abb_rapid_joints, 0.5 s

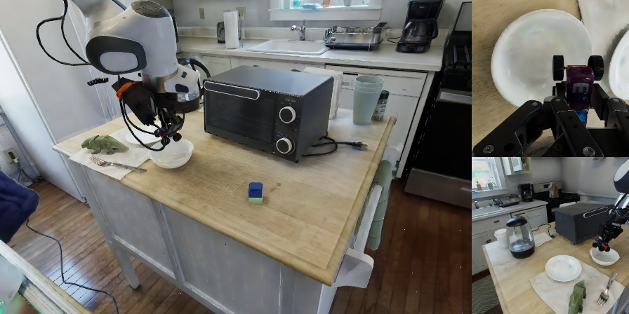R joints -21 7 16 -141 42 154 -23, 517 -9 108, 22 32 -92, 27 89 37, 34. Camera 26 -559 442, 71 46 -53, 51 -86 -6
MoveAbsJ [-21.2,7.5,16.2,-140.9,41.8,154.0,-23.4], vmax, fine, tool0;
g_MoveTo 33.6;

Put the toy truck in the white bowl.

MoveAbsJ [-21.3,7.5,16.7,-141.0,43.8,153.5,-25.2], vmax, fine, tool0;
g_MoveTo 0.2;
